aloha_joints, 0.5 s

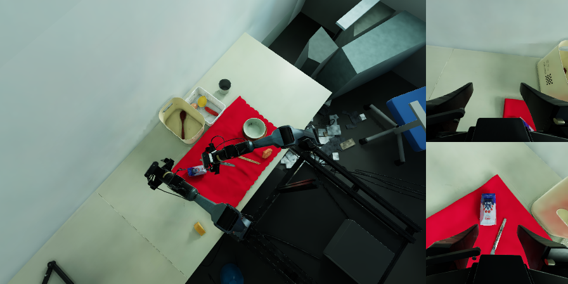R joints 54 132 -111 -6 43 6, 355 157 110, 37 38 -85, 78 -62 6, 81. L joints 7 109 -84 0 31 0, 505 363 202, 66 9 -74, 13 -99 -1, 100. Camera 195 311 1376, 16 -20 -97, -77 -64 1
[0.129, 1.894, -1.464, 0.000, 0.542, -0.003, 1.00, 0.948, 2.303, -1.931, -0.111, 0.756, 0.102, 0.81]

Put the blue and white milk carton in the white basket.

[0.129, 1.894, -1.464, 0.000, 0.542, -0.003, 1.00, 0.980, 2.326, -1.909, -0.078, 0.707, 0.128, 0.82]
